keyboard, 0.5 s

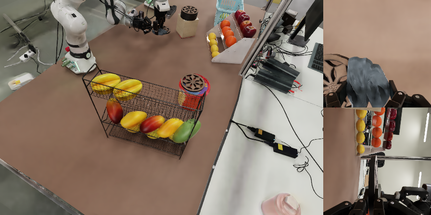R -7 721 1238, 91 -1 -41, 4 -99 11, 10. L 26 687 1145, 2 100 1, -42 1 -91, 75. Camera 871, 5 81 58, 100 -6 0

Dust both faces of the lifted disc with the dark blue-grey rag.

R> i1 x10 L> f1 x40
